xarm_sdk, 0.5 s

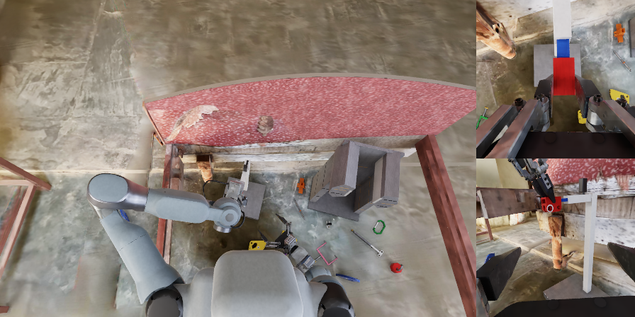R 286 -97 353, 77 64 0, 64 -77 0, 101. L 392 20 406, 46 -15 -88, -28 -96 2, 24. Camera 53 30 1549, 40 -1 -91, -1 -100 0
right.set_servo_cartesian([286.3, -97.4, 353.1, -147.7, -89.8, 7.8])
right.set_gripper_position(850)
left.set_servo_cartesian([391.7, 19.8, 406.4, 178.9, -28.7, -15.5])
left.set_gripper_position(200)

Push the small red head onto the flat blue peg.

right.set_servo_cartesian([286.2, -97.2, 353.3, -151.4, -89.7, 11.4])
left.set_servo_cartesian([406.8, 16.0, 406.4, 179.2, -28.7, -15.6])
left.set_gripper_position(0)
